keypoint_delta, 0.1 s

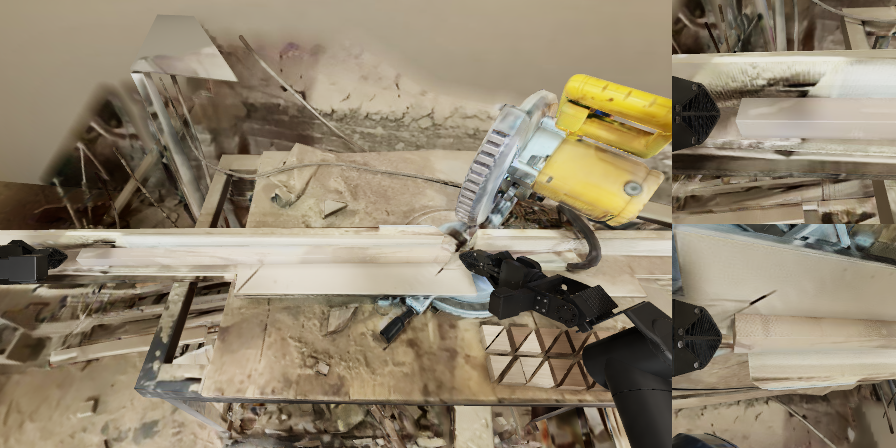R 302 620 429, -43 51 74, -1 -82 57, 0. L -632 616 418, 2 76 64, 1 64 -76, 0. Camera 749, 0 77 64, 100 0 0

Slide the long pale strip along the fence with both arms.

R494517515500501500500501500 L504518512500501501500501501
